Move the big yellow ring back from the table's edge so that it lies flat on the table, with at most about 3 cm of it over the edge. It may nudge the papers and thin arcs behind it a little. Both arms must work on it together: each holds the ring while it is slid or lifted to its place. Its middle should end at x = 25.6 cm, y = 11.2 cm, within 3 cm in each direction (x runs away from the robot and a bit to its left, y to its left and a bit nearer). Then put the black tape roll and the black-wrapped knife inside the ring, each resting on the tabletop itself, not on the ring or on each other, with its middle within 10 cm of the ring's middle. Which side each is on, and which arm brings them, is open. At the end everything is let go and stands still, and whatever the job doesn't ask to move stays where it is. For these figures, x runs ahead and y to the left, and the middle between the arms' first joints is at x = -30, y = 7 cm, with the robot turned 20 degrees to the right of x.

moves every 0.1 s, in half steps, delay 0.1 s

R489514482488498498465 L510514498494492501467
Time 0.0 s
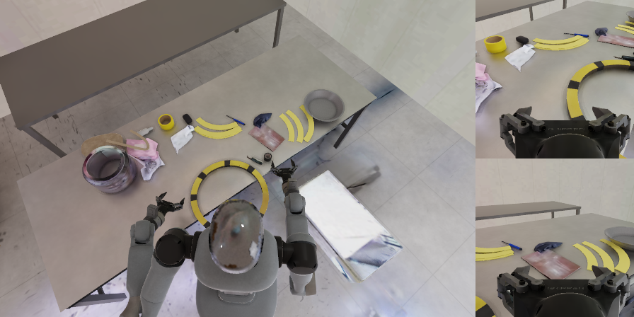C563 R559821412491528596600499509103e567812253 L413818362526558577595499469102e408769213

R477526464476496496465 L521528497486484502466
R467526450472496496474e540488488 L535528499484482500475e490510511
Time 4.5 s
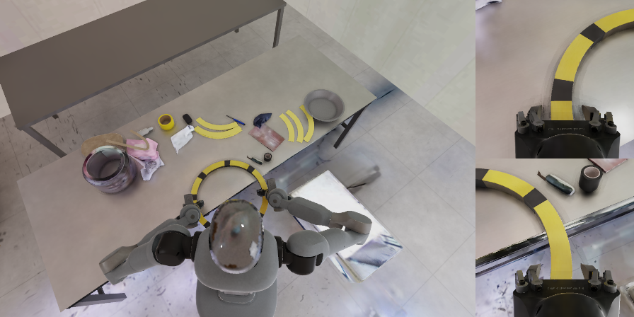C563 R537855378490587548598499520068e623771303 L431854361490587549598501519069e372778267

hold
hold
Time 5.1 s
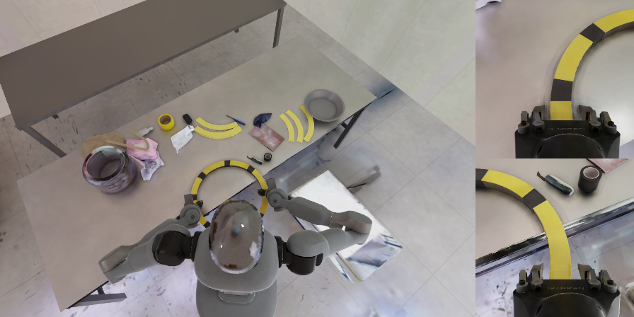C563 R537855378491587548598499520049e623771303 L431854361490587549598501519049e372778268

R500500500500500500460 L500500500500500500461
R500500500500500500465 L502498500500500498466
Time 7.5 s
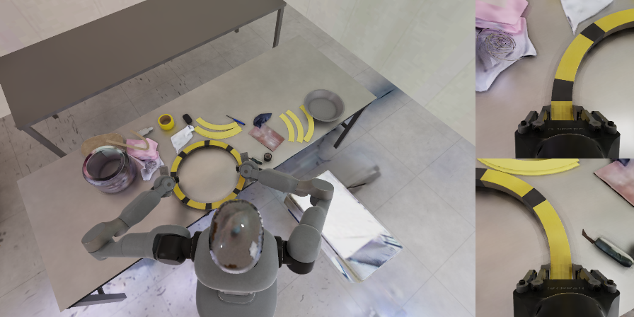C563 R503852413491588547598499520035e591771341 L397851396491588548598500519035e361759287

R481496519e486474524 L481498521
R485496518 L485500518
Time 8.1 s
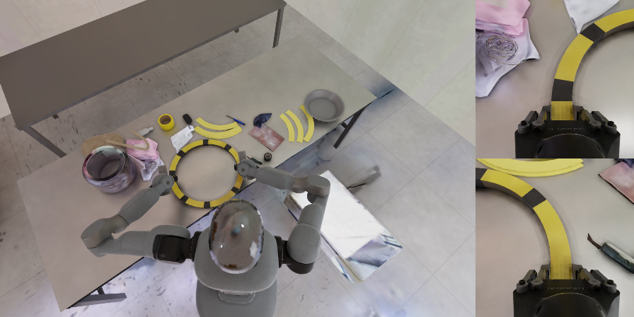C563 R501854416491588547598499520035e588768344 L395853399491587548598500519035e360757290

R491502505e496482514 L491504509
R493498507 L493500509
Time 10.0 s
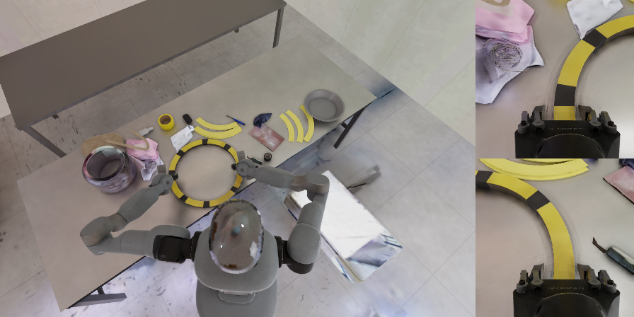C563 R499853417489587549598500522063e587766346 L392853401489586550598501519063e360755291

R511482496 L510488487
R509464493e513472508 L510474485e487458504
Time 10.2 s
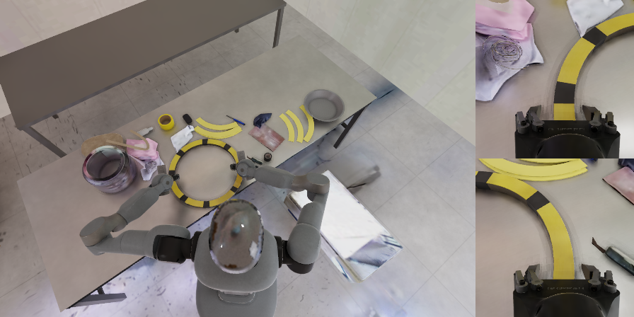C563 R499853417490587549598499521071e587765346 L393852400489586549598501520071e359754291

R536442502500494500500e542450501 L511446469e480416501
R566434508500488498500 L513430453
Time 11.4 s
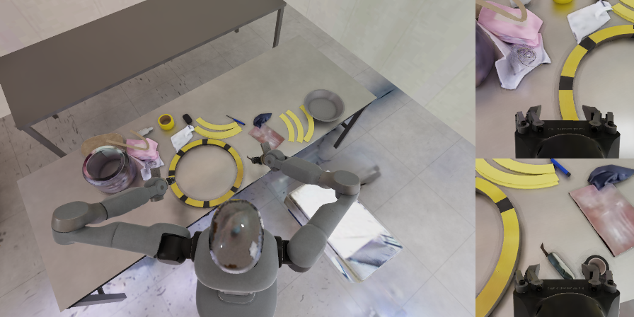C563 R528841422480586546592500539071e610743338 L393829386489586549598501519071e358708295

R576506518499496496500 L505506493
R561508513 L505506493
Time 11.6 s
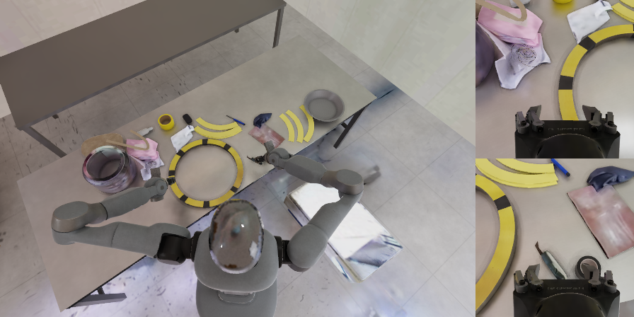C563 R534841424479587546591500542071e612740337 L393829385489586549598501519071e358708295

R545506511500498498500e506466499 L505506493
R541506508e502460502 L505504495
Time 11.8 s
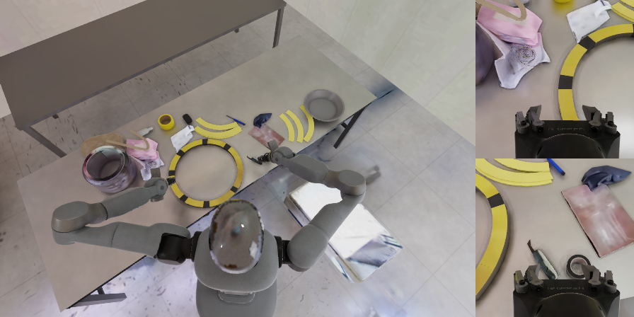C563 R538841425479587545590500543071e613738337 L393829385489586549598501519071e358708295

R539504508 L503504496
R532506505498500498500
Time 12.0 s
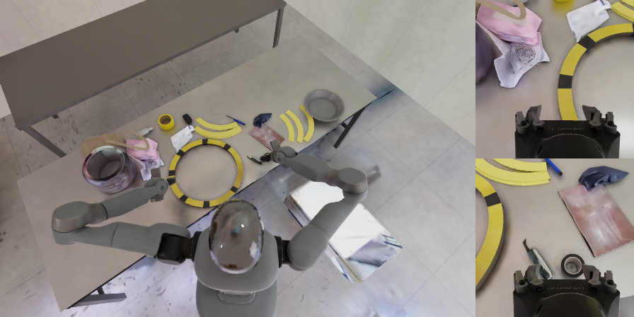C563 R541841426478586545590499544071e613735337 L394830385490587549598501519071e358708295

R528506504
R529506507500500498500e497472506
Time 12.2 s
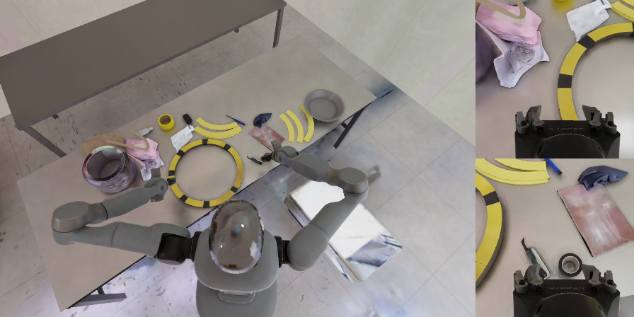C563 R542841426478587545589500545071e614734337 L394830385490587549598501519071e358708295

R526506504e495468507
R528504504
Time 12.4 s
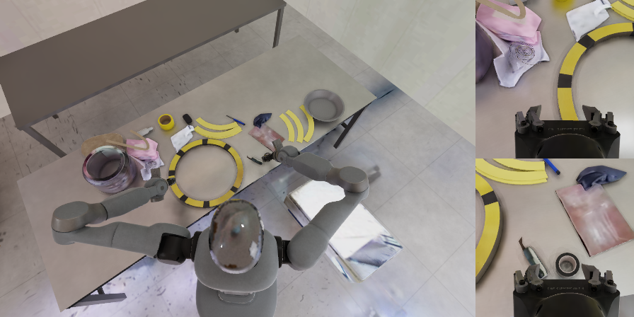C563 R543841426478586545589500545071e613732337 L394830385490587549598501519071e358708295

R524504504498500498500
R520504503
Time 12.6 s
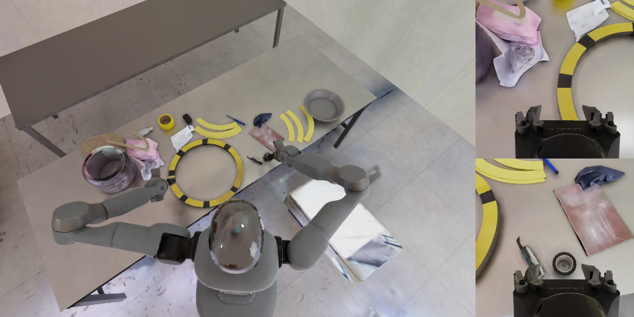C563 R544841427478586545589499546071e613730338 L394830385490587549598501519071e358708295

R518504503e498490502
R514506500e498490502
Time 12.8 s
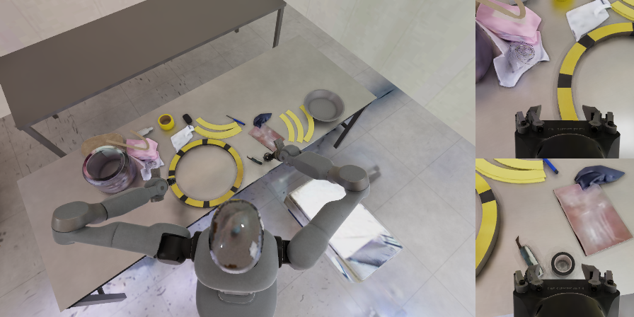C563 R545841427478587545589499546071e613729338 L394830385490587549598501519071e358708295

R512504502
R510504502
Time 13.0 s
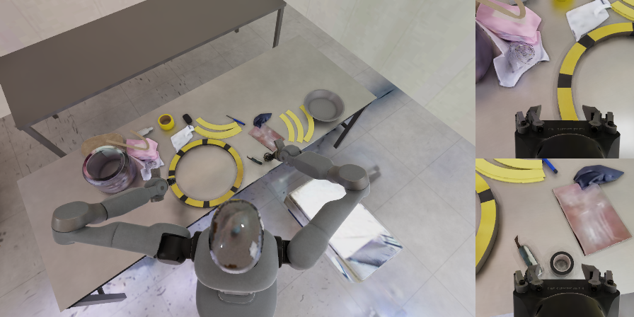C563 R546841427478587545589499546071e613729338 L394830385490587549598501519071e358708295

R510504502
R508504499
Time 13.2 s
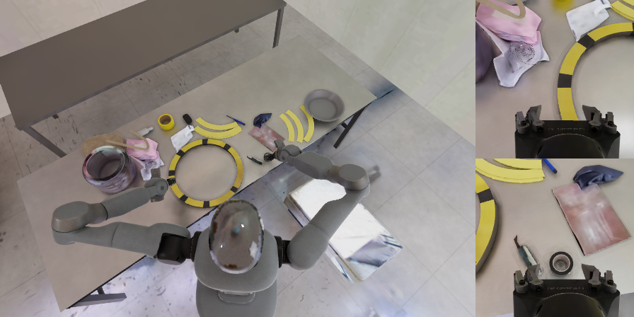C563 R546841427478587545589499546071e613728338 L394830385490587549598501519071e358708295

R506504499
R504502501
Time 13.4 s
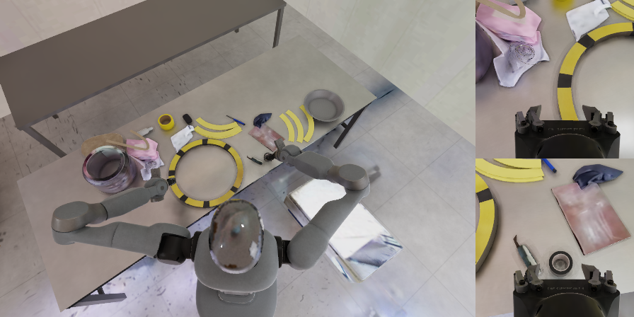C563 R546842427478587545589499546071e613728338 L394830385490587549598501519071e358708295

hold
hold
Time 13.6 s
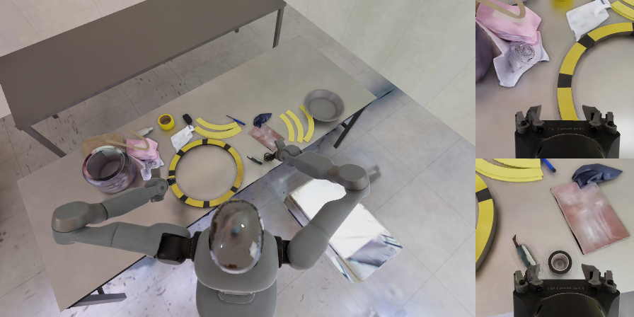C563 R547842427478587545589499545071e613728338 L394830385490587549598501519071e358708295

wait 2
R497518504
R497532508
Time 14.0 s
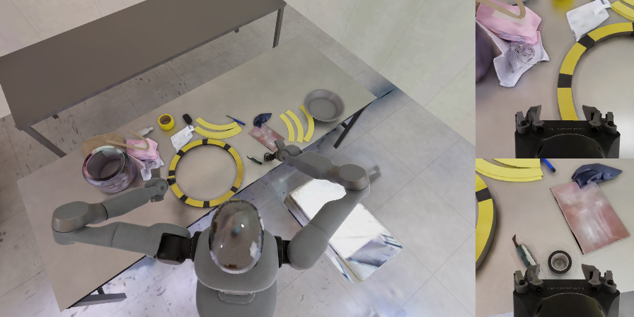C563 R547842427478587545589499545071e612729338 L394830385490587549598501519071e358708295

R495538505
R497524504
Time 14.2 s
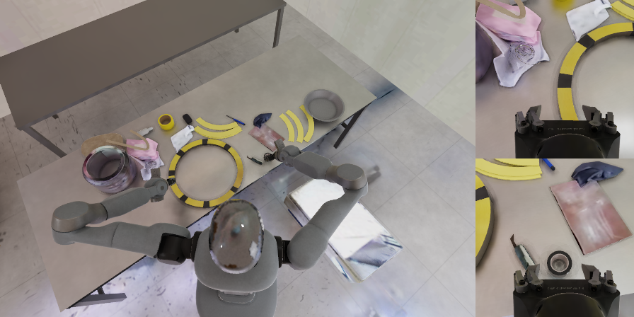C563 R546845428478587545589499545071e611730339 L394830385490587549598501519071e358708295

R497518506
R495518505e484494514
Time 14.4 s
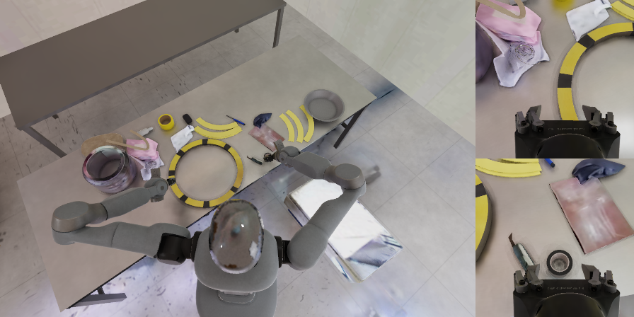C563 R546847429479587545589499545071e610731340 L394830385490587549598501519071e358708295

R495520503e483494516
R497514504
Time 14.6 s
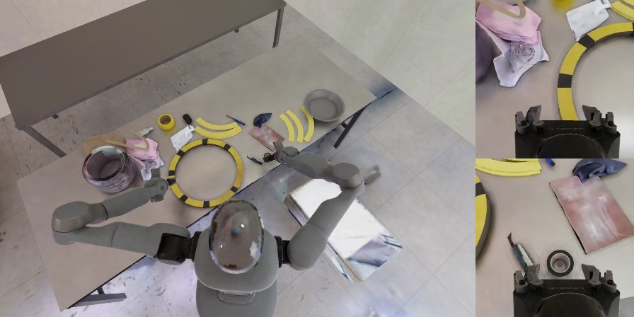C563 R546850429478587545589499545071e609731341 L394830385490587549598501519071e358708295

R499512506
R497516504
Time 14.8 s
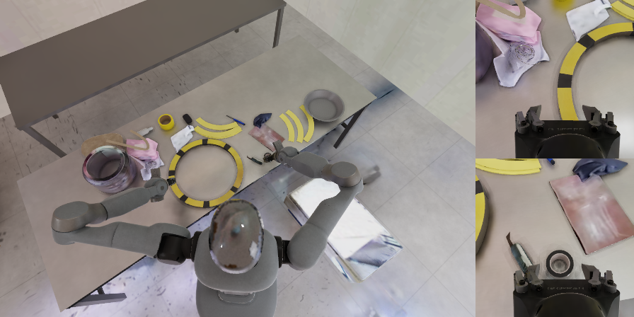C563 R546850430479587545589499545071e608731342 L394830385490587549598501519071e358708295

R496518501
R498510502
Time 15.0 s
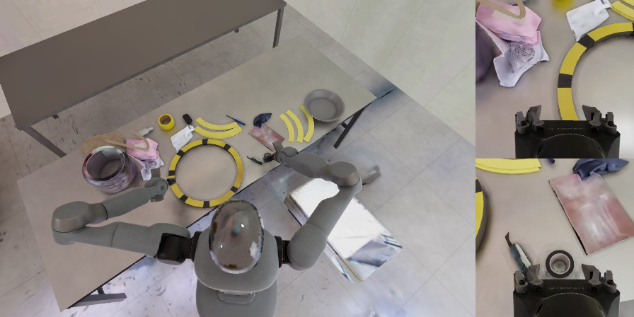C563 R546852430479587545589499545071e607732343 L394830385490587549598501519071e358708295

R498504500
hold
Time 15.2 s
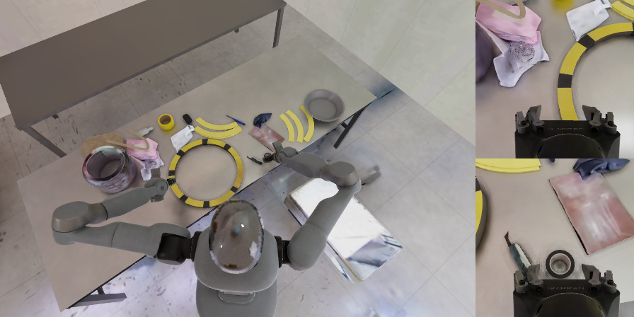C563 R546853430479587545589499545071e607733343 L394830385490587549598501519071e358708295

hold
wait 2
R498502498500500502460
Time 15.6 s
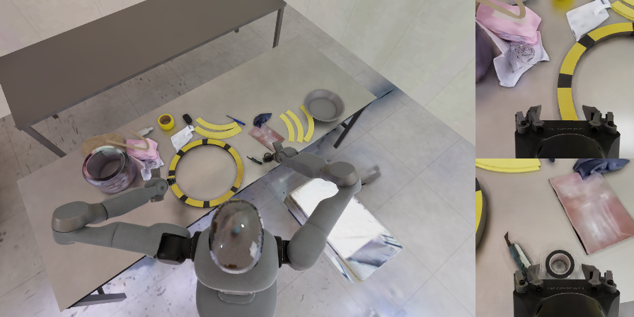C563 R546853430479587545589499545071e607733343 L394830385490587549598501519071e358708295

R498502500500500502460
R502500500500500500460
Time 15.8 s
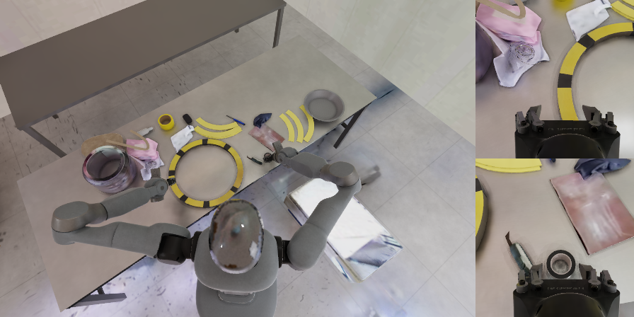C563 R545853430478587544589499545055e607733343 L394830385490587549598501519071e358708295

R502500500500500500460
R500500500500500500460
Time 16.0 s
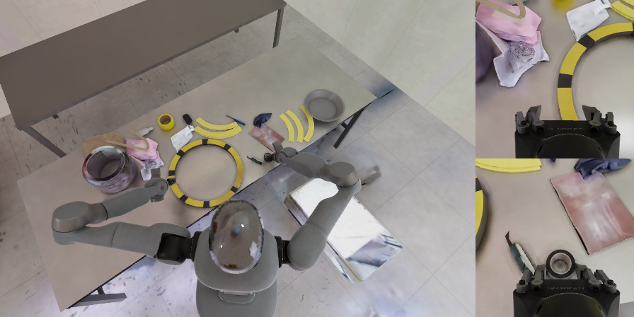C563 R545853430478587544589499545048e607733343 L394830385490587549598501519071e358708295

R500500500500500500460
R498476500
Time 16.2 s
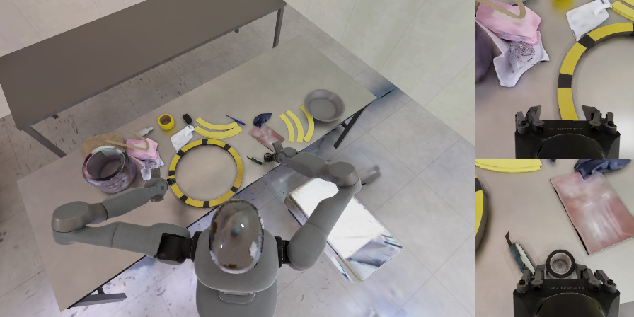C563 R545853430478587544589499545048e607733343 L394830385490587549598501519071e358708295

R498452500
R461436490502498500490
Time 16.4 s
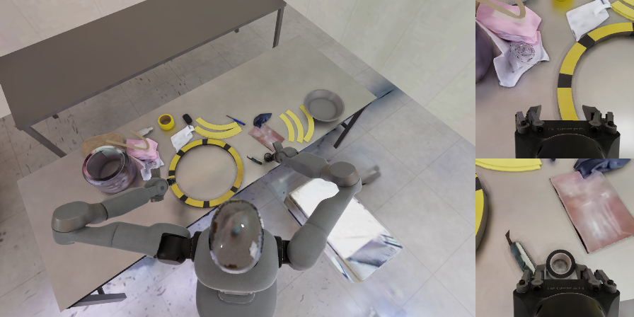C563 R546851429479587544589499545048e607732343 L394830385490587549598501519071e358708295

R426436478502496500490
R406462465500492502490
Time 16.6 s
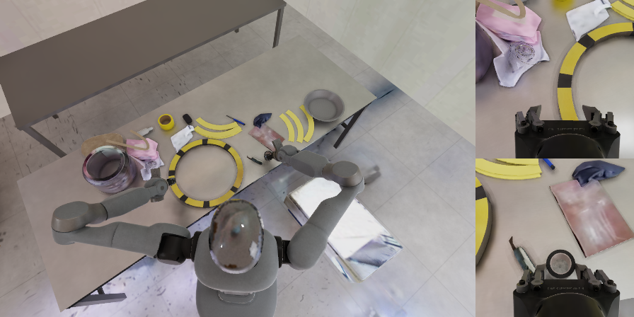C563 R543845429479587545589498545048e608729342 L394830385490587549598501519071e358708295

R414482468500490502490
R424496470500492502490
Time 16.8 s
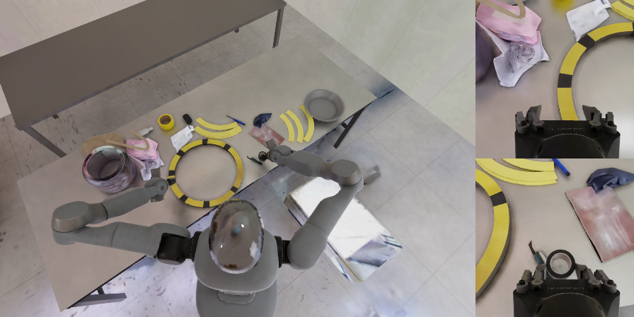C563 R534842426478587544588498547048e606727343 L394830385490587549598501519071e358708295

R448498480
R447500478500494502490
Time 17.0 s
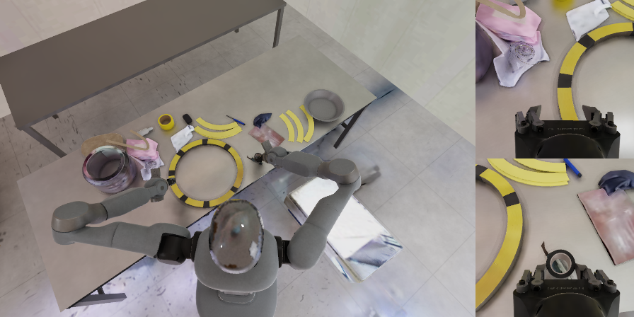C563 R528842423477587544587499549048e605728345 L394830385490587549598501519071e358708295

R439500476e471494520
R420498469500492502490e464494525
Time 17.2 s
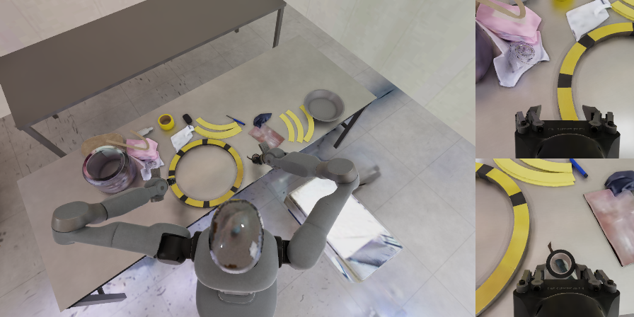C563 R524842422476587544587499550048e603728346 L394830385490587549598501519071e358708295

R449498478500492500490
R452498480
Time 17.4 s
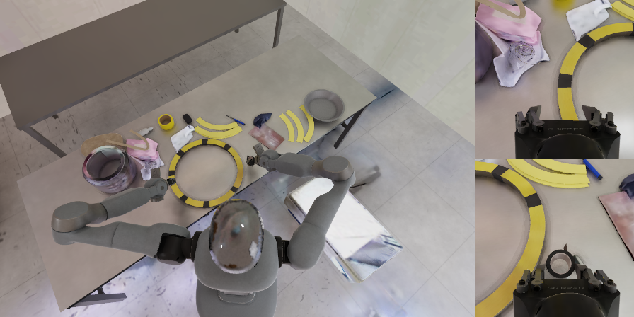C563 R517842419475587543585499553048e600727348 L394830385490587549598501519071e358708295

R441498479500496500490
R416500467500490502490
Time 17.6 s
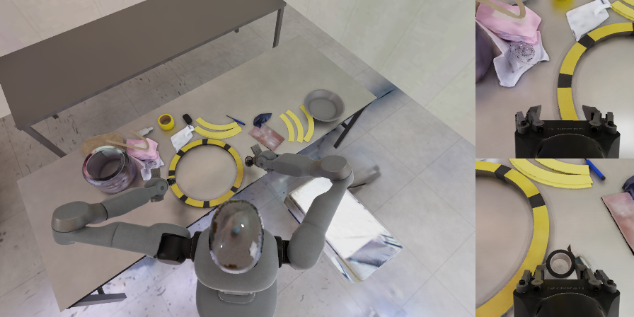C563 R513842417475587543585498553048e598728350 L394830385490587549598501519071e358708295

R447500478500494502490
R449500478500496502490
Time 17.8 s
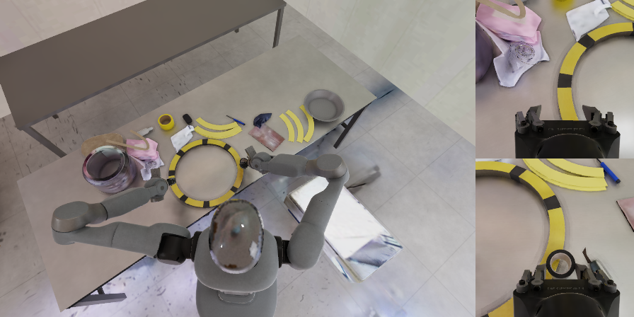C563 R506842415474587542583499555048e594728352 L394830385490587549598501519071e358708295

R441498477500496500490
R420498465498492502490
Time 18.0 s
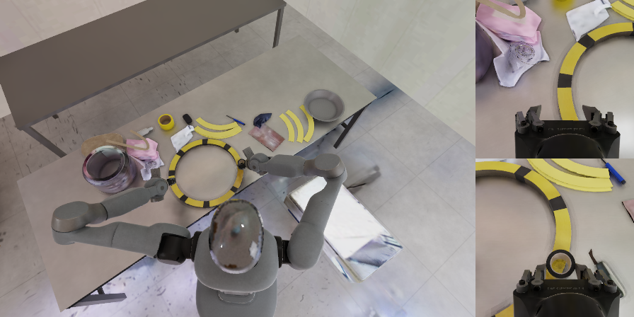C563 R502842413474587542583498556048e592729353 L394830385490587549598501519071e358708295

R447498478500494502490
R450500480500496502490
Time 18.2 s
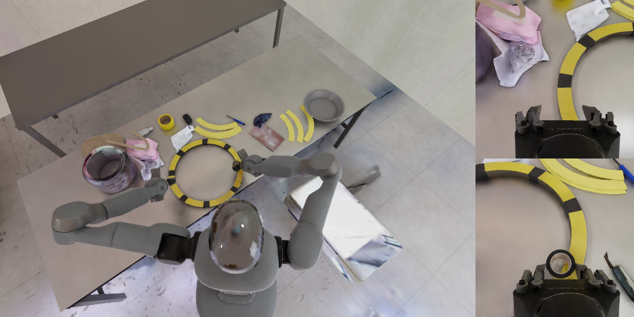C563 R495842410472587541582499558048e589730355 L394830385490587549598501519071e358708295

R439500476500494500490
R420498467500492502490
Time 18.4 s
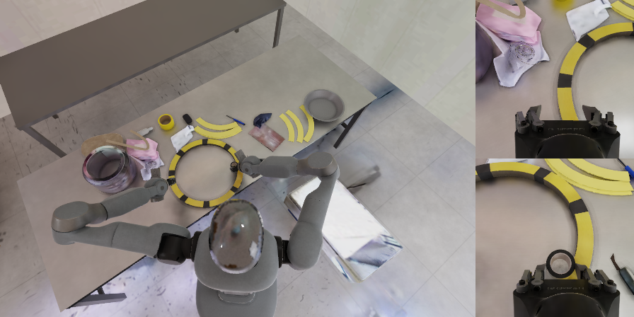C563 R491842409472587541581499559048e586730356 L394830385490587549598501519071e358708295

R450498480
R452500482500496500490
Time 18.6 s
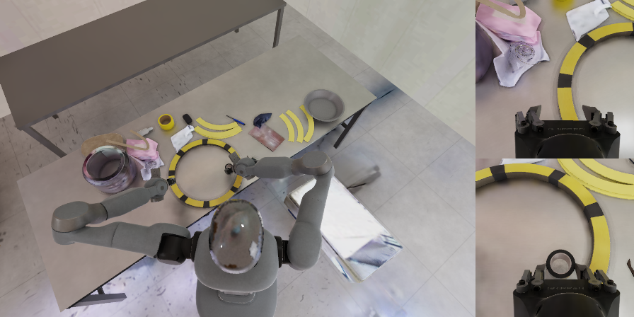C563 R484842406470587540579499561048e582731357 L394830385490587549598501519071e358708295

R441500479500496500490e468530509
R420498467500492502490e460538510
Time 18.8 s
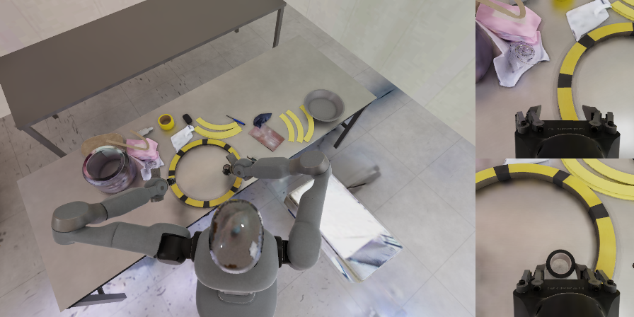C563 R481842404471587540579498562048e579733358 L394830385490587549598501519071e358708295

R451500478
R452498482500496500490
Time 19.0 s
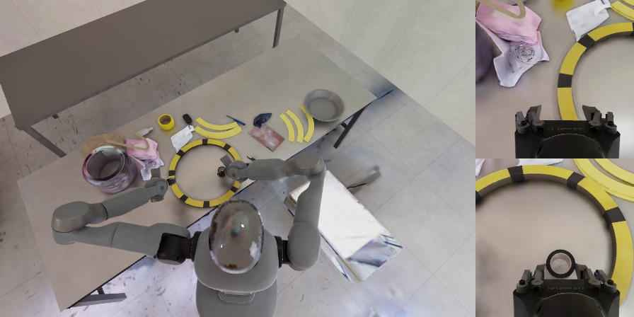C563 R474842401469587539577499564048e576736359 L394830385490587549598501519071e358708295

R442500481500496500490
R422500470498494502490e452534507
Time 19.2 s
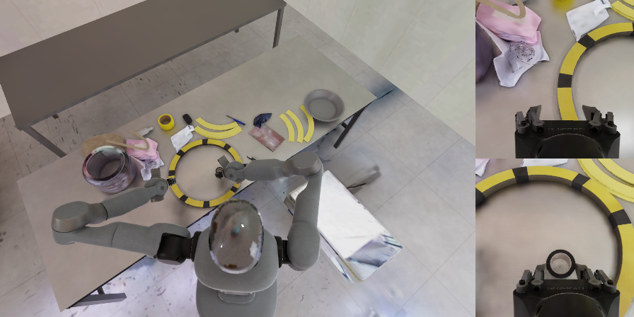C563 R470842400469587539577498564048e573737360 L394830385490587549598501519071e358708295

R450500480e473532502
R462512486
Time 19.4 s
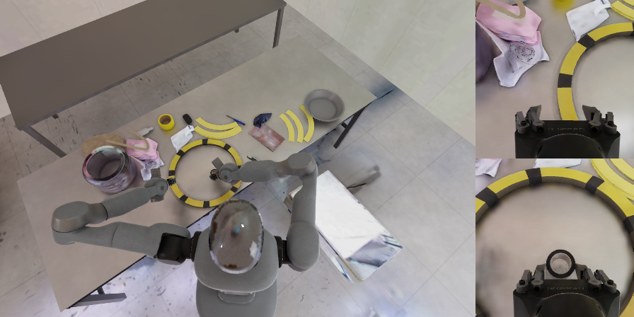C563 R463843397468587538575499566048e568740360 L394830385490587549598501519071e358708295

R469524491502498500490
R466528487
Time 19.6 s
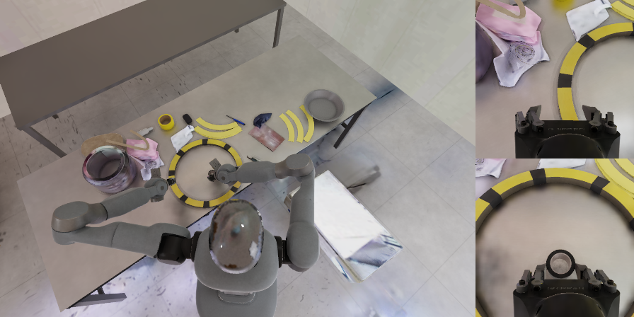C563 R460844396468587538575499566048e566742360 L394830385490587549598501519071e358708295

R474524488
R479518493e487534494
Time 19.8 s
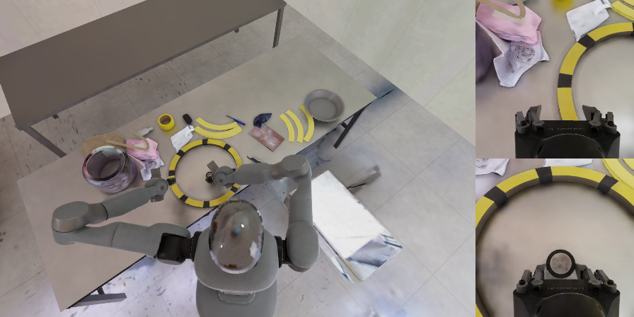C563 R457846395468587538575499567048e563745360 L394830385490587549598501519071e358708295

R486512496e497532493
R493512495
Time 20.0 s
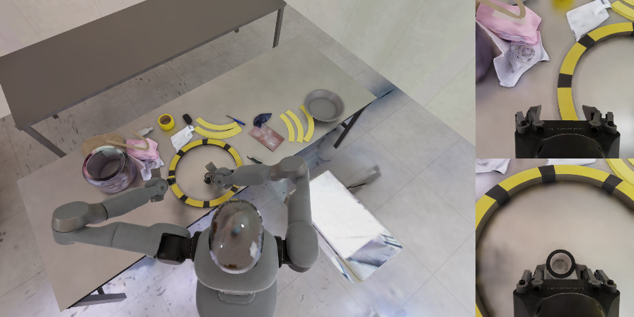C563 R455848394468587538574498567048e562747360 L394830385490587549598501519071e358708295

R496510501
R496514501
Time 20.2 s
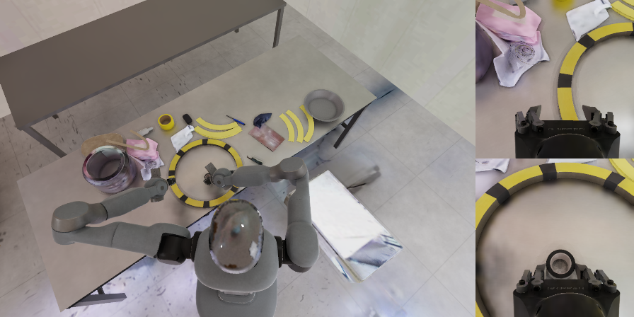C563 R455849394468587538574499567048e562749359 L394830385490587549598501519071e358708295

R496516499
R498516498
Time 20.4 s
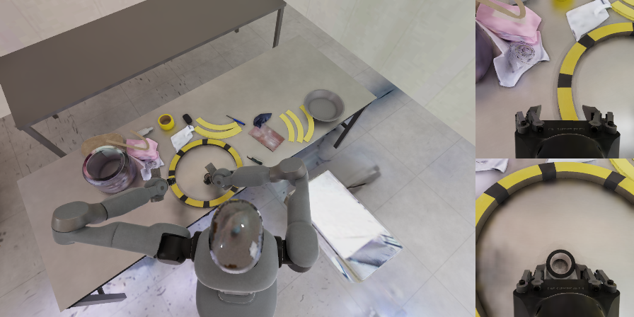C563 R455851394468587538575499567048e561750359 L394830385490587549598501519071e358708295

R498512498e503522494
R498506498e505518495
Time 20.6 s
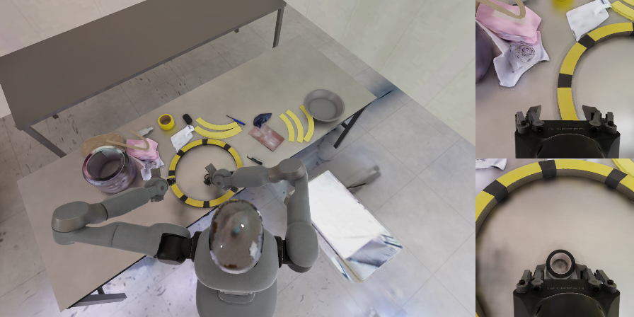C563 R455852394468587538574498567048e561751359 L394830385490587549598501519071e358708295

hold
hold
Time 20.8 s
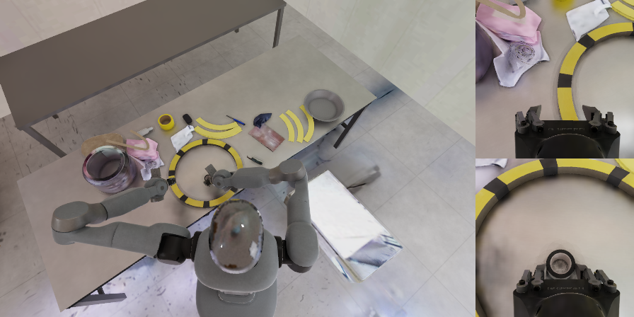C563 R454853394468587538574499567048e561753358 L394830385490587549598501519071e358708295

hold
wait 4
R500500502500500500516
